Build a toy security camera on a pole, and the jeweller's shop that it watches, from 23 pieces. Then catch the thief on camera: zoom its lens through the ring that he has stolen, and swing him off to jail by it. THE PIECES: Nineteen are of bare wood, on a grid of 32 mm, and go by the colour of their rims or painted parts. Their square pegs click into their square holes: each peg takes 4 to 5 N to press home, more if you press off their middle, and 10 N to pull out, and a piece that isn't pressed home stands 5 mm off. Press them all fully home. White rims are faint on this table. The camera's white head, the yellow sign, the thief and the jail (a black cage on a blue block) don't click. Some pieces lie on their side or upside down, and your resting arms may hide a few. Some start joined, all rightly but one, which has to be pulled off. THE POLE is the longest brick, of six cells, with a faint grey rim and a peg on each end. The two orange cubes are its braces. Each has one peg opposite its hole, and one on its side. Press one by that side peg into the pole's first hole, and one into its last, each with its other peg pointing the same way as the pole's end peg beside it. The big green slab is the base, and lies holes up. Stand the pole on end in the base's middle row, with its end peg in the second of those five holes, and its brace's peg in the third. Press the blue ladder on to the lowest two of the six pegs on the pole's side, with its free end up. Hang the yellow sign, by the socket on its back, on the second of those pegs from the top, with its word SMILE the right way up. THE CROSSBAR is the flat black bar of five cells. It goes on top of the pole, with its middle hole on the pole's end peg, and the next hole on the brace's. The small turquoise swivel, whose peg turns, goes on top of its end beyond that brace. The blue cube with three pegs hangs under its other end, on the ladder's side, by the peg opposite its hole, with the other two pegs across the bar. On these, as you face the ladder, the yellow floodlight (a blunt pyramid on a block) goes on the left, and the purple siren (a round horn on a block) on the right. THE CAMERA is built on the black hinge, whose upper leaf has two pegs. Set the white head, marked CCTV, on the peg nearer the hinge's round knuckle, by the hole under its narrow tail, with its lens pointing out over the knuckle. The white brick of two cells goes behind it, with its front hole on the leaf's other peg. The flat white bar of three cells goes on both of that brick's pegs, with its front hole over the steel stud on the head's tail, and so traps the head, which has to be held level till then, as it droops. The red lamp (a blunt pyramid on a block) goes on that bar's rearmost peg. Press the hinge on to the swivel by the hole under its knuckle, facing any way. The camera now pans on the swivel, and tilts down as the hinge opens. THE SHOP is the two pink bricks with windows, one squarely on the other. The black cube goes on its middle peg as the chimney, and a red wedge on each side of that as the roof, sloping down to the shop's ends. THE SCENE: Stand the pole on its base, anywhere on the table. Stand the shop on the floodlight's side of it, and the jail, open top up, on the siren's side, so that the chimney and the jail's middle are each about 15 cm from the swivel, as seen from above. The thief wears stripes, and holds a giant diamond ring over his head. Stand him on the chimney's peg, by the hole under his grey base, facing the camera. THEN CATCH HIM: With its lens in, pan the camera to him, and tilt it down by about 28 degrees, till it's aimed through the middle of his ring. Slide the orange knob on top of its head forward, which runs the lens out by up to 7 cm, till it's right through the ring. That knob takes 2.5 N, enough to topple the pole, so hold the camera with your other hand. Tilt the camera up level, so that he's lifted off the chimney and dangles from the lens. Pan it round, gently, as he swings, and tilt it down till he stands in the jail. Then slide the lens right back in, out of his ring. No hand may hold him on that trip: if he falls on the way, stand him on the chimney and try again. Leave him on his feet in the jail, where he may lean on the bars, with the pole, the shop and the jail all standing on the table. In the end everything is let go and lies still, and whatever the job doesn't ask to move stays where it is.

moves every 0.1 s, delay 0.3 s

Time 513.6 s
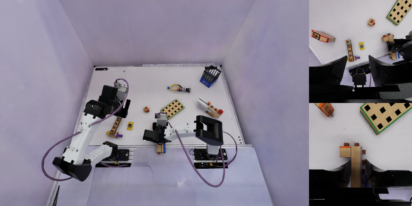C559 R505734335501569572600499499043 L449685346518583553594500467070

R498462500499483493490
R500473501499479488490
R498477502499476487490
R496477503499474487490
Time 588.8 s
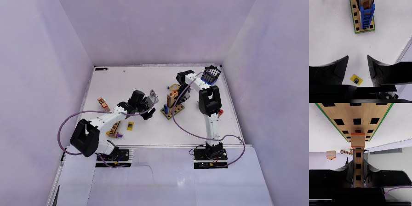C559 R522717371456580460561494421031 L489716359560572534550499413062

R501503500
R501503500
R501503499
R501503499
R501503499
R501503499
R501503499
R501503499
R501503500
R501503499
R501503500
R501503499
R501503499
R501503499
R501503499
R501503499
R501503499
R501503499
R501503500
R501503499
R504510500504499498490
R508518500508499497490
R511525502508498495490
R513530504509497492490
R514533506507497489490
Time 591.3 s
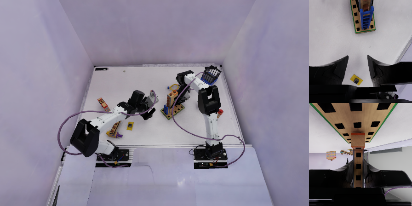C559 R522718371455579459561494421031 L489716359560572534550499413062

R515534508507497488490
R516537509508497487490
R517539509508497486490
R518542509508497485490
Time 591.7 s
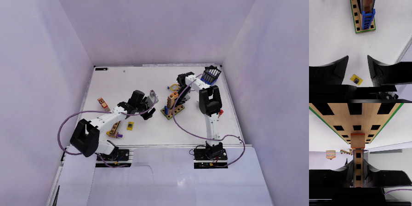C559 R522719370453579460561497421031 L489716359560572534550499413062

R519542509508497485490
R520545509508497484490
R521548510508496483490
R521548510508496482490
R521548510508496482490
R521548510508496482490
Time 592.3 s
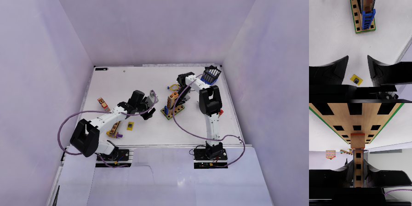C559 R522719370453579461562497421031 L489716359560572534550499413062

R521548510508496482490
R521548510508496482490
R521548510508497482490
R521548510508496482490
R521548510508496482490
R521548510508496482490
R521548510508497482490
R521548510508497482490
R515535507506497487490 L493499507502495501509
R510522504504498492490 L486498513503490501509
R505511502502499496490 L476496522505483502507
R500501501500500500490 L468494528507477502500
R498496499501498499490 L459491532508472501500
R496490497501496499490 L454490532509470501500
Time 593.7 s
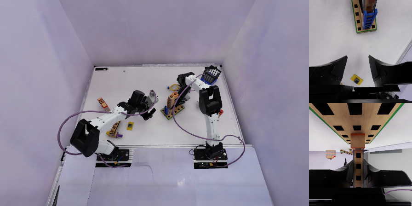C559 R522719370453579461562497421031 L488716360559572536552501415070

R492486493501493499490 L451490529509469501500
R488481489501490499490 L450492526509469501500
R484480484501488499490 L449492523509469500500
R482480481501487500490 L448491522509469500500
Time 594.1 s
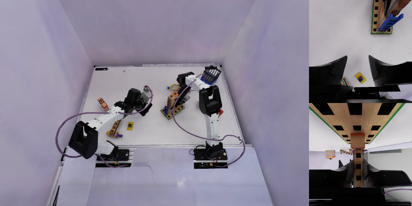C559 R522719370454579460562497422031 L479713369548570554570507429070

R483481481501487502490 L447489520509469499500
R484481483501488502490 L447488519510468499500
R485482485502488503490 L446488515510468499500
R485482485502488503490 L445488512510468499500
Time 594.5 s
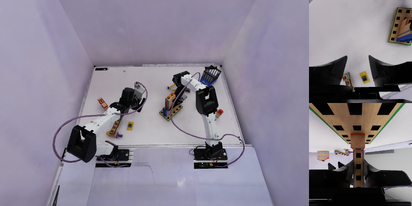C559 R519719367460580455570495429031 L468711375533566568584512447070

R484483483501488503490 L444487509511468499500
R484484483501488503490 L443486507511468499500
R485487483501489503490 L443486504512468498500
R486490483501489503490 L444485502512468498500
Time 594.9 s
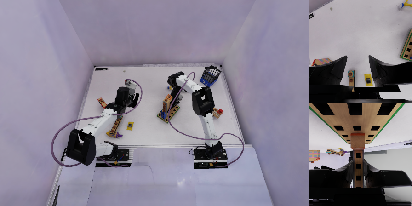C559 R515718362467580450579495439031 L453706381511559580596515476070

R488494485501490503490 L443485498513468498500
R488498486501491503490 L444485496513469498500
R490501489501493502490 L444485493513469498500
R491503490501494501490 L444485491513469498500
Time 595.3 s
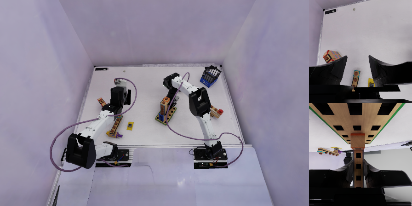C559 R511719358472580447585495447031 L441702383492551585599516500070

R492505493501495501490 L446485487513469498500
R493506495501496500490 L447486484514469498500
R494508496501497500490 L450489482513470499500
R494510496501497500490 L452491482513472499500
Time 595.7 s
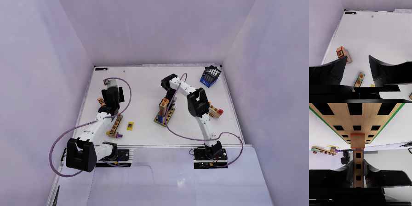C559 R509719355473579445588497453031 L426697382468541585595512530071

R494509496502497500490 L460504484511476499500
R494509496502497500490 L467516486509480499500
R494509496501497500490 L477516489506485500500
R494509496501497500490 L483518492505489500500
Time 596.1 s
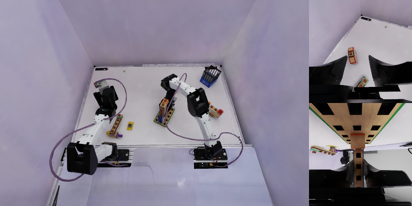C559 R509719355473579444588497453031 L415693380450533580586507550071

R494509496502497500490 L487517495504492500500
R494509496502497500490 L488520494503493500500
R494509496501497500490 L489520493502494500500
R494509496502497500490 L490516494502494500500
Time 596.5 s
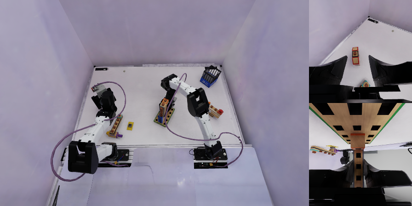C559 R509719355473579444588497454031 L409697378441529575579503561071

R494509496502497500490 L490514493502494500500
R494509496 L490512493501494500500
R494509496 L490514492501494500500
R494509496 L490515492500495500500
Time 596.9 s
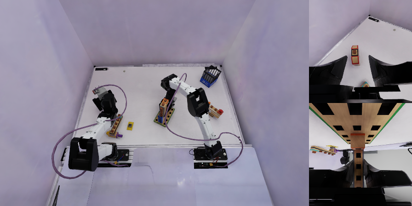C559 R509719355473579444589497454031 L409702377440528575579502562071

R494509496 L490514491500495500500
R494509496 L490512491500495500500
R494509496 L491508492500495500500
R494509496 L491507493500495500500
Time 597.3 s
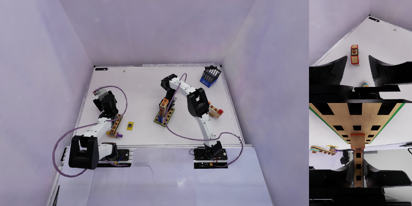C559 R509719355473579444589497454031 L409704377440527575578501562071

R495509497 L491507492499495500500
R495508498 L491508492499495500500
R496508499 L491508492499495500500
R496508499 L491508492499495500500
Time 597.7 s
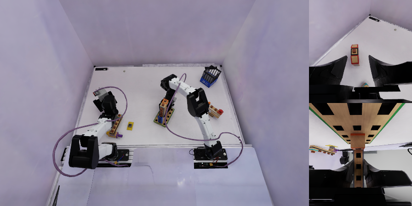C559 R509719354473579444589498455031 L409705377440527575578501562071

R497508499 L491507492499495501500
R497508499 L491508492499495501500
R496508499 L492507493499496501500
R496508499 L493506494499496500500
R497508499 L493505494499496500500
R497508499 L493505494499497500500
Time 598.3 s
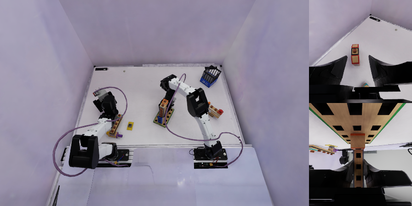C559 R509719354473578444589498455031 L408706377439527575578501563071

R497508499 L493505494499497500500
R497508499 L493505494499497500500
R496508499 L494505494499497500500
R497508499 L495505495
R497508499 L495505495
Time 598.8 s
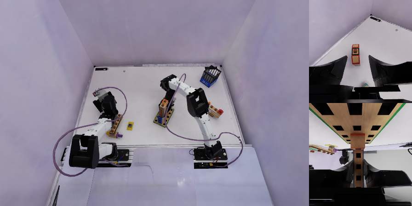C559 R509719354473578444589498455031 L408706377439527574577500564071

R497508499 L495505494
R497508499 L495505494
R497508499 L495505495
R497508499 L495505495
R497508499 L495505494
R497508499 L495505494
R497508499 L495505495
R497508499 L494516495500497500500
R497508499 L494526496501497500500
R497508499 L493536495501497500500
R497508499 L493535496502496500500
R497508499 L494519498504496500500
R497508499 L495510501507497500500
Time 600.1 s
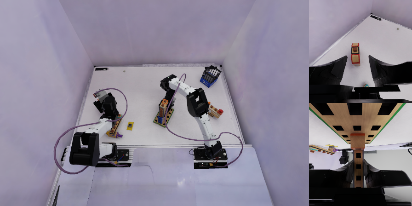C559 R509719354473578444589498455031 L408711376439528574577501564071

R497508499 L495506500507497500500
R497508499 L495509498505497500500
R497508499 L495508496503497500500
R497508499 L495505496503497500500
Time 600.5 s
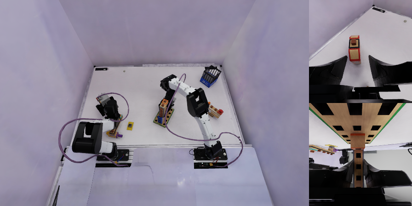C559 R509719354473578444589498455031 L407720376438528573577502564071

R497508499 L495505496503497500500
R497508500 L494508495502497500500
R497508500 L494510494501497500500
R497508500 L495509493501497500500
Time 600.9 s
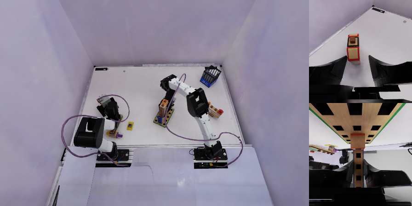C559 R509719354473578444589498455031 L407722377438527574577501564071

R497508500 L495507494502497500500
R497508499 L495505494502497500500
R497508499 L495503494501497500500
R497508499 L495501494501497500500
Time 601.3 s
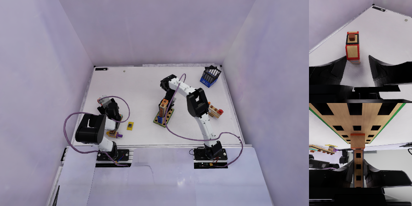C559 R509719354473578444589498455031 L407725376438527574577500564071

R497508500 L495500494501497500500
R497508499 L495500494501497500500
R497508499 L495501494500497500500
R497508499 L495501494500497500500
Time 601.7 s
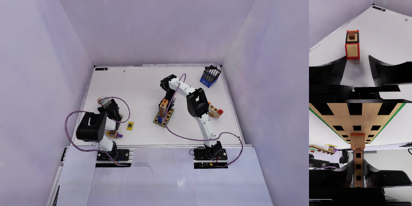C559 R509719354473578444589498455031 L407726376438526574577500564071

R497508500 L495501494500497500500
R497508499 L495501494500497500500
R497508499 L494501494500497500500
R497508499 L495501494500497500500
R497508500 L495501494
R497508500 L495501494
R497508499 L496501494
R497508499 L496501494
R497508500 L496501495
R497508499 L496501495
R497508500 L496501495
R497508500 L496501495
R497508499 L496501495
R497508500 L496501495
R497508500 L496500495
R497508499 L496500496
R497508499 L497499498
R497508499 L498498499
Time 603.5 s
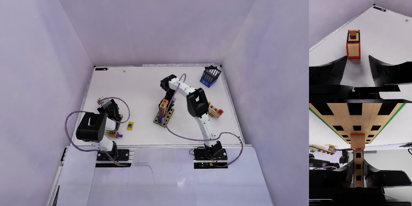C559 R509719354473578444589498455031 L407726376437526573576499565071

R497508500 L498498499
R497508500 L499498499
R497508500 L499499499500499500460
R497508499 L499499499500499500460
R497508500 L499499499500499500460
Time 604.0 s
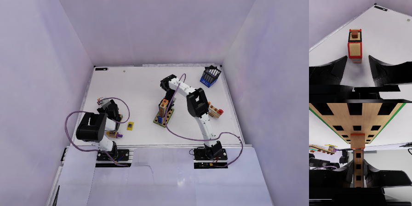C559 R509719354473578444589498455031 L406726375437526573575499566071

R497508499 L499499500500500500467
R497508500 L500499500500500500469
R497508500 L500499500500500500469
R497508499 L500499500500500500470
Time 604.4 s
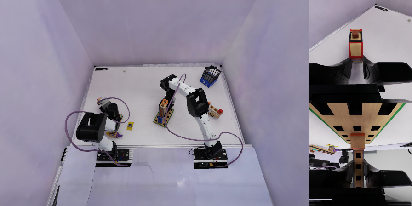C559 R509719354473578444589498455031 L406726375436526572575499566031

R497508499
R497508500
R497508500
R497508499
R497508500
R497508499
R497508499
R497508500
R497508500
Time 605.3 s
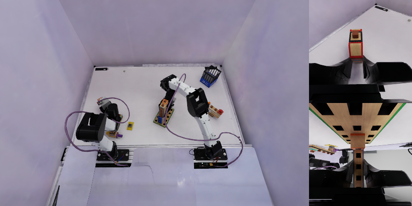C559 R509719354473578444589498455031 L406726375436526572575500566031

R497508500502499499540 L500493502
R497508499502499499540 L500486503
R500508504503499497537 L500476504
R505499511505501497500 L500466508
R510492520508502496500 L505457515502503500490
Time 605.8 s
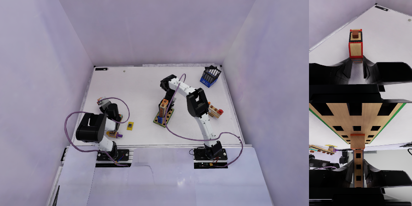C559 R508721354475579444590497456050 L406726374436527572575500566031

R512488524510502496500 L509453519501506500490
R510486522508502497500 L509467516499506500490
R511486520507503497500 L517480523497511500490
R512486519506504497500 L525491531495515500490
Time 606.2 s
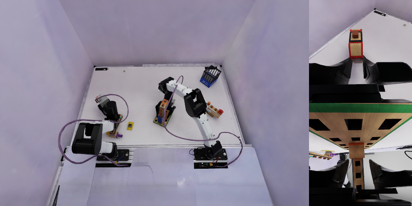C559 R509725353481581444591494460070 L406717375436526573575499566031

R512486518506504498500 L533492540496519500490
R510485516505504498500 L529490537498517500490
R509484518506504498500 L533487539500518500490
R509483520507503498500 L536487540501519500490
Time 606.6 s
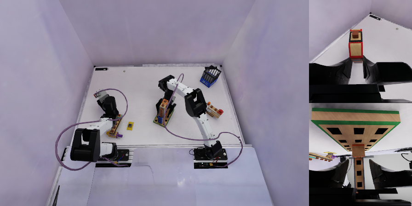C559 R510725357484585450592494460070 L409711380441528576579499562031

R510483521508503497500 L541486546501521500490
R511484517507504498500 L535487539502519500490
R513484520509504497500 L537486538502519500490
R513482523511504496500 L539486538502520500490
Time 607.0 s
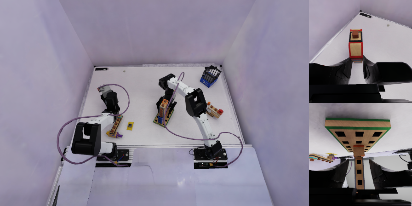C559 R511725360485587454592495461070 L415710388451531582586500551031

R514480529514504496500 L545485544503522500490
R511479526513505497500 L539486537503519500490
R512477526514505496500 L541487535503519500490
R513475527516505496500 L543486536504520500490
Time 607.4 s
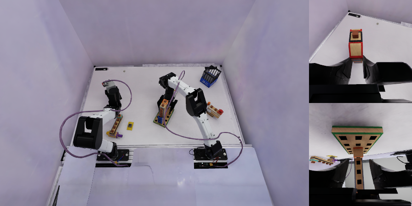C559 R513725364489591459592494461070 L423710397464533587592500538031

R512471532520505495500 L549484541504523500490
R511472527517505497500 L541485534505519500490
R510467528519504498500 L543486532505520500490
R510462528520502499500 L545487531505520500490
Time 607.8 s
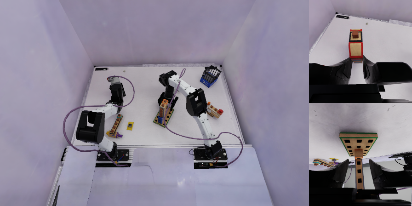C559 R515724368493594466592493461070 L430710403475535590596500527031

R510457531523501500500 L552486537505523500490
R509455529520497505500 L557486537506525499490
R510456525516493509500 L560487535506526499490
R509457522513489513500 L558488532506525499490
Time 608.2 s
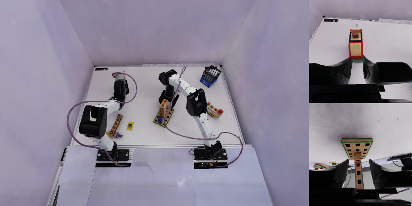C559 R518724372500597476592490461070 L440710412490536593599499511031

R513461522512486513500 L560488531507526500490
R514463522512485514500 L561488529507526500490
R512463522512484514500 L560488526507526500490
R511464523512483514500 L561489524508526499490
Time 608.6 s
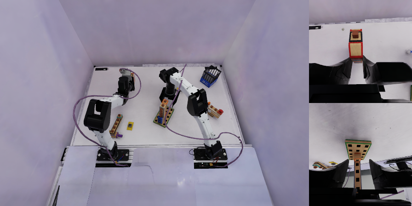C559 R520721376500598482595494468070 L453711420508536593600498493031

R512464524513482515500 L562490522508527499490
R512467522512483513500 L558490519508525499490
R515471522511481513500 L560491517509526499490
R516472524512480513500 L562491515509526498490
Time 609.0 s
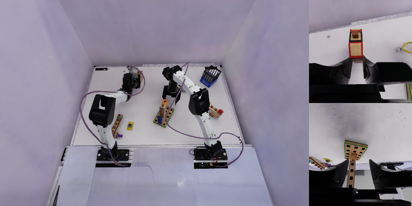C559 R524719380496599484599502483070 L466712426526536590596497474031

R513473521511483512500 L553489513509522498490
R516477521511482511500 L553493511509522498490
R517479523511480512500 L552496509509523498490
R519480527513477513500 L547504509510521498490
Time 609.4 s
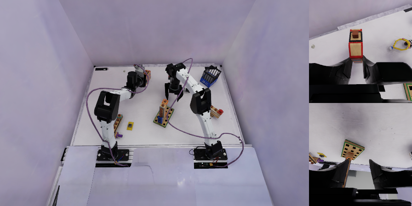C559 R528717384491599487600510502070 L478715430542535584590496457031

R521480530514475513500 L541512507510518498490
R522483530514474512500 L532515504510514498490
R521485531515473512500 L525511505510511497490
R521485530515473512500 L521502505511509497490
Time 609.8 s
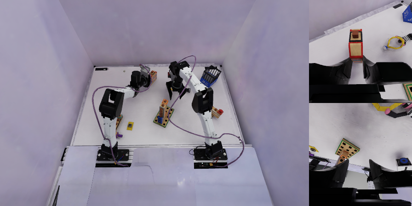C559 R533716387486598489596516521070 L488720432553534577583496444031

R521485530515473512500 L519505502509508498490
R521484532516473512500 L517506501507507498490
R521484532517473512500 L516507499506507499490
R522484532517473511500 L516506498505507499490
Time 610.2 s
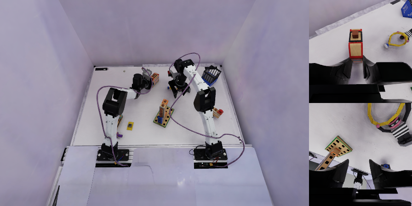C559 R540716393482598491587520545070 L491726433557532576580497441031

R522484532518474510500 L516506497504507500490
R522483532518474510500 L515505496503507500490
R523483531518474509500 L515505496503507500490
R522483532519474508500 L515505496503506500490
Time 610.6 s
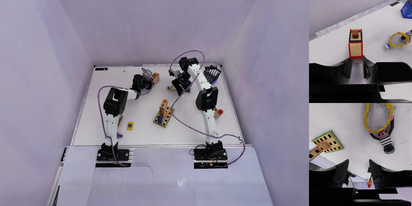C559 R546716399477597494571521567070 L491727434558529576580498440031

R522483532519475508500 L515505496503506500490
R520482530518476507500 L515505496503506500490
R518481531519477507500 L515505496503506500490
R516482528517480507500 L515505496503506500490
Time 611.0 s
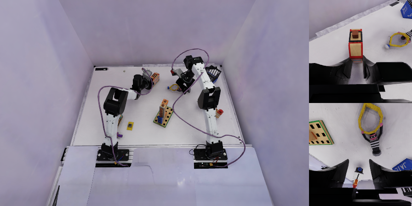C559 R554717405474597497552516584070 L491727434558529576580498440031

R514483525516481507500 L514505496502506500490
R509490524514484507500 L511504496501505500490
R505497522512488507500 L508504496500504500490
R501497519510492507500 L506504497499503500490
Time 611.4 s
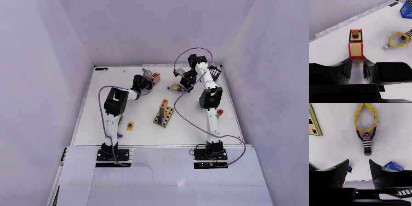C559 R559717410472596501535510593070 L492727434559527576579499439031

R499500516508495506500 L505504497499503500490
R498498514507497506500 L505504497
R498497512506499506500 L505504497
R497497511505500506500 L504504497
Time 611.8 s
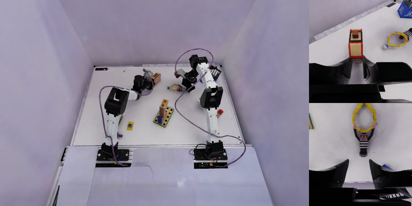C559 R561720413470595502521505598070 L494727434561526575578500437031

R497494511505500506500 L504504497
R497494510505501505500 L504504497
R497495510505501505500 L504504497
R497494510505501505500 L504504497
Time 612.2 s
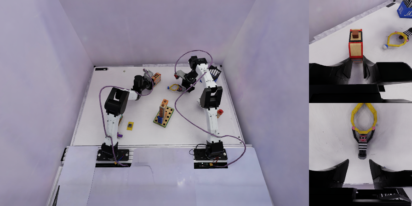C559 R560723414470595501519505598070 L494727434561526575577500437031

R498491510505501505500 L503504498
R498489510505501505500 L503504498
R498488509505501505500 L503504498
R498486509506501506500 L502504498
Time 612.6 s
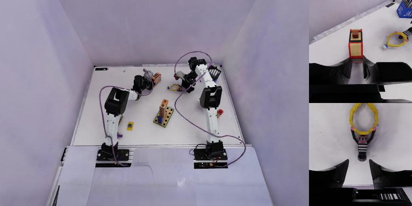C559 R560726414470595500519505598070 L494727434561525575577501436031

R498484509506501506500 L502504498
R498483509506501506500 L502504498
R497480510507501506500 L502504498
R498480510507501506500 L502504498
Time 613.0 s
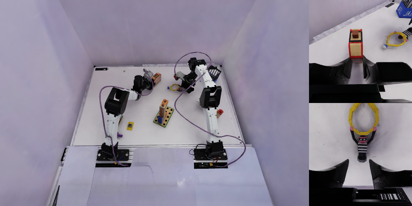C559 R560727414470595500519506598070 L494727434562525574577501436031

R498480510507501506500 L502504498
R498480509506501506500 L502504498
R498480509506501506500 L502504498
R498480509506501505500 L502504498
R497480510507501506500 L501504499
